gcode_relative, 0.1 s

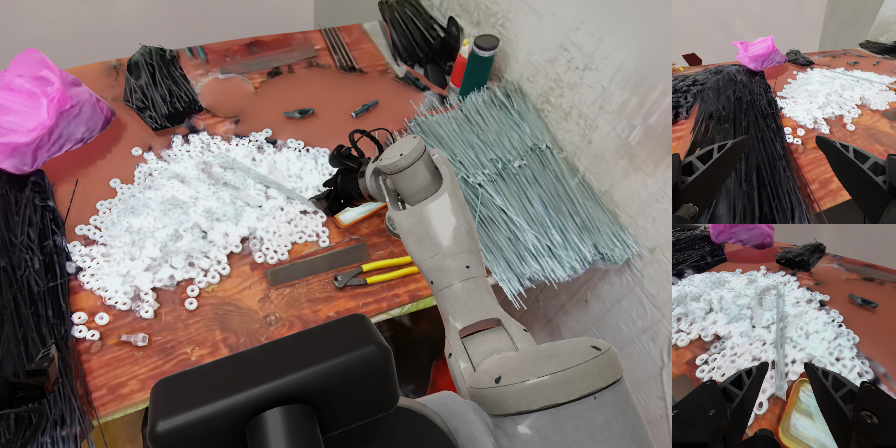R 553 -207 70, 56 43 -71, 61 -79 0, 47. L 359 312 156, 79 -19 -58, -25 -97 -2, 82. Camera -14 7 846, 52 -23 -82, -34 -94 4

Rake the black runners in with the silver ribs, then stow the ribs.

T1 G91 G1 X0.4 Y0.6 Z-0.9 A0.0 B0.0 C0.0 S46.6
